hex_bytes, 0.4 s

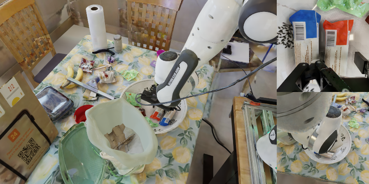R 106 872 634, -2 100 1, -86 -2 51, 58. Camera 902, 0 76 65, 100 0 0

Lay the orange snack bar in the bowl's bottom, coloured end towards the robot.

8048057F7800800800640
